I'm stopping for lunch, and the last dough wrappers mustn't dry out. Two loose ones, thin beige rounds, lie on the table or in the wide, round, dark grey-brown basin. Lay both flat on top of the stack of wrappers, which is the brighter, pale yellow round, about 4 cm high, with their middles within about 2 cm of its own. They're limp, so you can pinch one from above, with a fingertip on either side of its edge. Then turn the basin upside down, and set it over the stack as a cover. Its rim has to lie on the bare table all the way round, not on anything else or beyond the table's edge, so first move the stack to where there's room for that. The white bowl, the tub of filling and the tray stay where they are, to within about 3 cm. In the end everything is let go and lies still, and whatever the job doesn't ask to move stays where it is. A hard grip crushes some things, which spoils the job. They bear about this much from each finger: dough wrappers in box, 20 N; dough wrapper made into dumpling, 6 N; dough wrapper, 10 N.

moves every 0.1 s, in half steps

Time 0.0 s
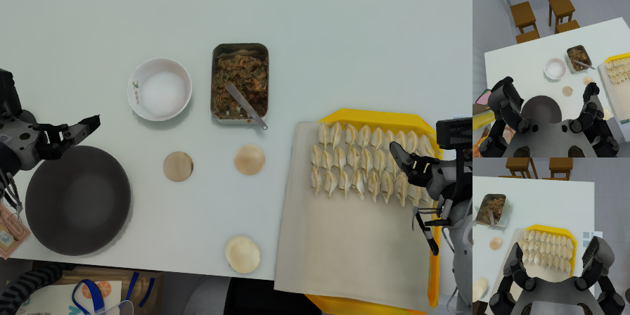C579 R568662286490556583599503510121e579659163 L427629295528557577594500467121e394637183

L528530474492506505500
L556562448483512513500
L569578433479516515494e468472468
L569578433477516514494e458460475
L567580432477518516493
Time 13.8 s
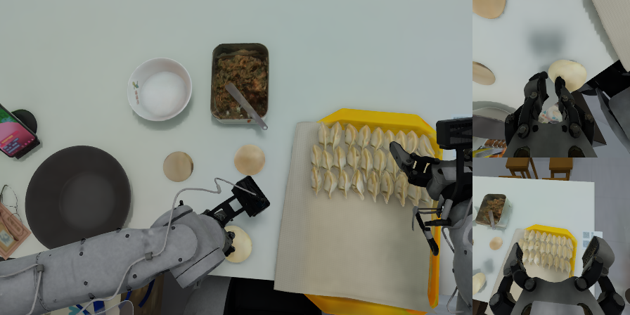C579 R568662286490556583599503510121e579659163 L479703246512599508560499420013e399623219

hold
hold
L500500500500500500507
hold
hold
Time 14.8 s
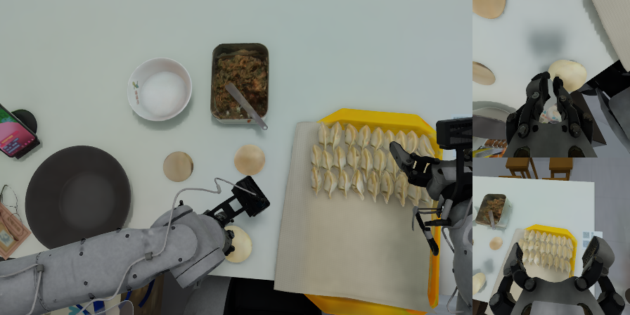C579 R568662286490556583599503510121e579659163 L479703246512599508560499420006e399623219

hold
L500500500500500500507
hold
hold
L500500500500500500507
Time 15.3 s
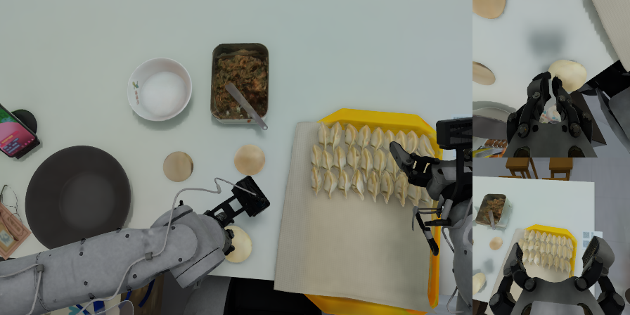C579 R568662286490556583599503510121e579659163 L479703246512599508560499420002e399623219

hold
hold
L500500500500500500507
hold
L502486498500508500540
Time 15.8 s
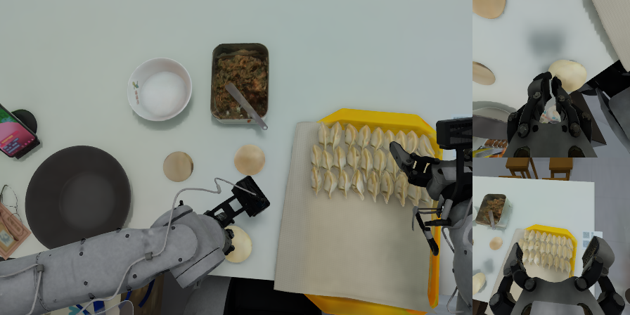C579 R568662286490556583599503510121e579659163 L479703246512599508559499419006e398622219

L502472496500514500540
L504478494502528500540
L507490490502542500540
L505498486500548500534
L505498490502548500520e503476520
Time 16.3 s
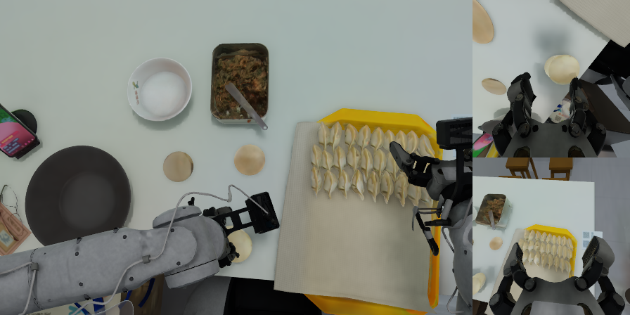C579 R568662286490556583599503510121e579659163 L481700243514599503529499404073e398619221

L505498492502546500510e504476522
L505498492502546502505
L505500490502546502506
L507500488500548500500
L505500490500540500506
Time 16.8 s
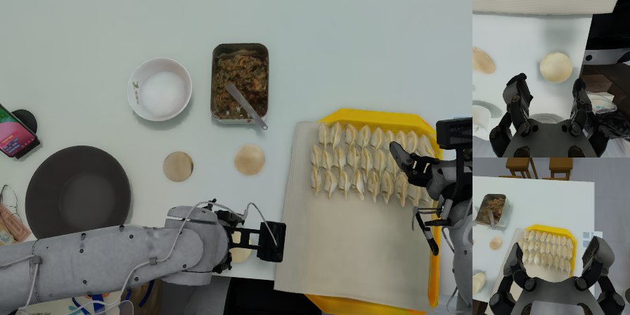C579 R568662286490556583599503510121e579659163 L482700240514599498486500401084e400615225

L504500494502534500500
L504500494500526500500
L504500496500516500500
L502500500500508500500
hold
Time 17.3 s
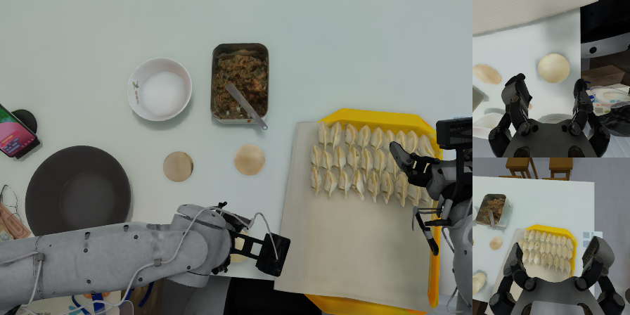C579 R568662286490556583599503510121e579659163 L483700240513599496470500405087e401615227

hold
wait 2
L504516498
L504530496
L502534494
L502526494
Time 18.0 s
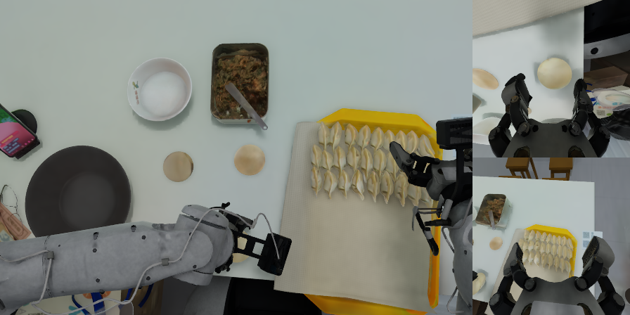C579 R568662286490556583599503510121e579659163 L484704240514599496469500405087e402616227

L500520496
L500518498
L500518498
L500516498
L498516498
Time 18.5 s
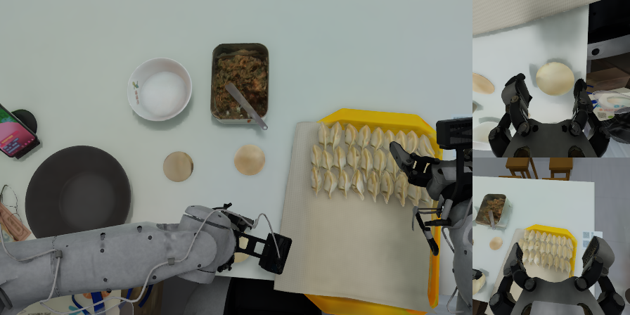C579 R568662286490556583599503510121e579659163 L484708240514599496469500405087e403618227

L498514498
L498514496
L500510496500500500495
L500504498500500500495
L500502498500500500491
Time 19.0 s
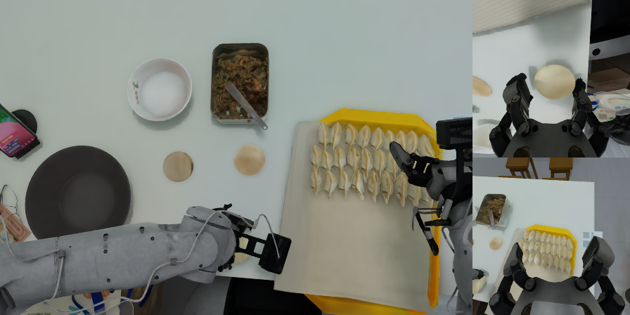C579 R568662286490556583599503510121e579659163 L484710239514599496469500405082e404619226

L500502498500500500491
L500502498500500500491
L500500500500500500491
L500500500500498500491
L500500500500498500491
